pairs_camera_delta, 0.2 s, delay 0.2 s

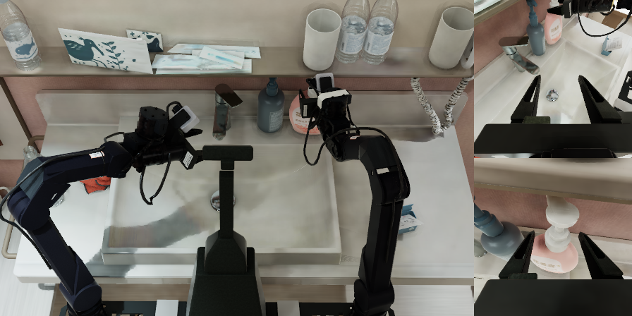R 204 -172 1532, -12 -61 78, 99 -11 7, 69. L -74 -37 1369, 72 -16 68, 58 68 -45, 60. Camera 1404, 0 -56 -83

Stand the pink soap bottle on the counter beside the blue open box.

R: position x=-1 y=-3 z=+3 rotation rx=+0.1 ry=+0.0 rz=+0.0 grip=-69 | L: rotation rx=+0.0 ry=+0.1 rz=+0.0 grip=-1
